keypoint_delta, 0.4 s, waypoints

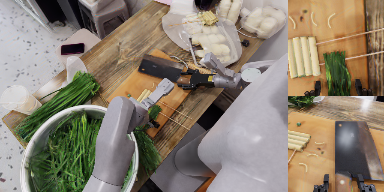R 164 705 367, -84 47 28, 31 0 95, 52. L 17 710 199, 22 94 25, 75 0 -66, 66. Camera 751, 0 92 38, 100 0 0

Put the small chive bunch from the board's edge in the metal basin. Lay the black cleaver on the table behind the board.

R500504500505500516495500484 L500504500487500512513500488
